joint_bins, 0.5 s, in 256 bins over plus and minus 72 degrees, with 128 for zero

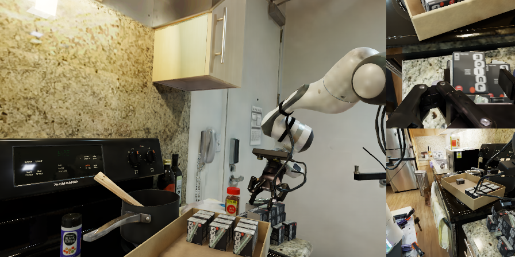R joints -17 24 -33 -103 47 94 43, 487 -293 73, 21 62 -75, 95 -31 1, 64. Camera 330 532 325, 46 -89 0, -89 -46 5

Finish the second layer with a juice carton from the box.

146 105 128 117 102 143 149 184
